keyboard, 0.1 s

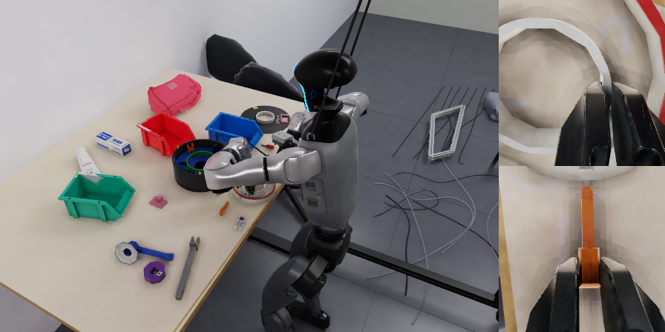R 97 867 1047, -45 70 -56, -78 0 63, 10. L 12 856 914, 25 97 -5, -17 0 -98, 4. Camera 881, 0 64 77, 100 0 0

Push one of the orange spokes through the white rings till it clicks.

R> x10 L> w1 x4
